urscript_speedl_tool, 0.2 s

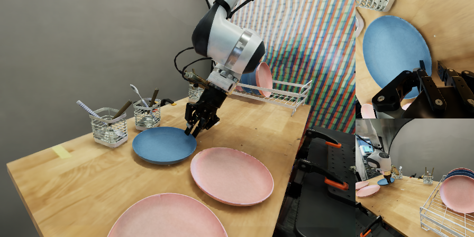R 57 286 513, -46 88 -16, 80 48 35, 25. Camera 319, 1 42 91, 100 -3 0

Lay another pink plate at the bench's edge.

speedl(in_tool([0.082, 0.123, -0.194, -0.23, 0.03, -0.67]), a=5)
rq_move(146)
